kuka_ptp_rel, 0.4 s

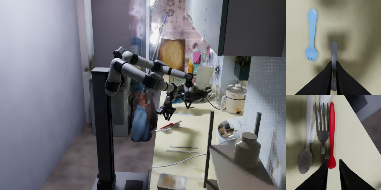R joints -74 25 -84 -94 -72 -64 -30, 389 -22 55, 0 0 -100, -77 64 0, 19. L joints -61 26 -52 -48 -82 -74 -29, 555 235 51, 2 2 -100, 3 100 2, 6. Torso joints 609. Base. Camera 373 -1774 882, -9 94 -34, 100 9 0

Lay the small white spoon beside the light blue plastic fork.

R: PTP_REL {A1 0.00, A2 0.00, A3 0.00, A4 0.11, A5 0.00, A6 0.00, A7 0.00}
R: GRIP(18.1)
L: PTP_REL {A1 4.58, A2 -1.99, A3 5.03, A4 2.44, A5 -10.56, A6 -0.14, A7 5.11}
L: GRIP(0.0)
